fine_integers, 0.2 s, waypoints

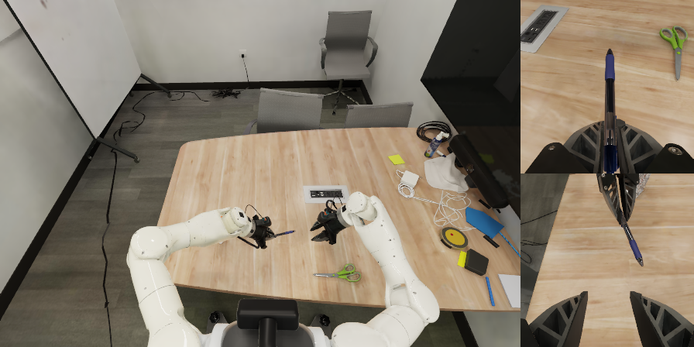R 445 -187 216, 0 58 -81, 100 0 0, 36. L 476 -16 142, 18 -62 -76, -96 -27 -1, 10. Camera -84 2 1196, 66 3 -75, 3 -100 -2
44486,-18666,21585,-18677,-18692,-6005,3608,47611,-1619,14186,20770,-15891,7805,1007

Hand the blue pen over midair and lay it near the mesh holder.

42130,-23145,18697,-19008,-19381,-5217,4376,47183,294,12222,23001,-13301,8589,0
